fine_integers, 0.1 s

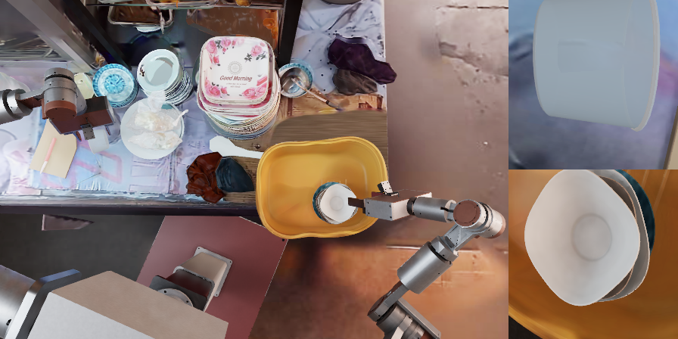R 475 -366 143, -6 54 -84, 51 -70 -50, 84. L 354 437 75, -25 1 -97, -61 78 17, 80. Camera 308 -109 1258, 11 5 -99, 39 -92 0
47543,-36641,14299,-24667,-7084,-1237,8399,35396,43738,7488,9663,-27331,-1361,7959

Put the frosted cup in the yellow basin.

47538,-36640,14284,-24667,-7086,-1238,8384,35203,43733,6818,9653,-27335,-1353,7177
